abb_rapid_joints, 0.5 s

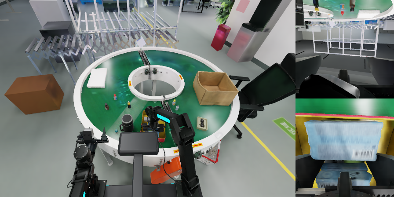R joints 28 122 86 -52 1 28, 354 -78 18, 0 1 -100, 4 100 1, 72. L joints 7 22 4 13 7 -1, 267 267 200, 100 1 -6, -2 100 -1, 83. Camera -124 -8 870, 69 -3 -72, -1 -100 3
T_ROB_R: MoveAbsJ [27.5,122.0,85.7,-52.4,0.8,28.3], vmax, fine, tool0;
T_ROB_R: g_MoveTo 72.4;
T_ROB_L: MoveAbsJ [7.2,21.9,4.5,13.4,6.5,-1.0], vmax, fine, tool0;
T_ROB_L: g_MoveTo 82.6;

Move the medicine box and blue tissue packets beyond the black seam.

T_ROB_R: MoveAbsJ [27.5,119.4,89.9,-59.2,0.8,28.2], vmax, fine, tool0;
T_ROB_R: g_MoveTo 61.1;
T_ROB_L: g_MoveTo 83.8;
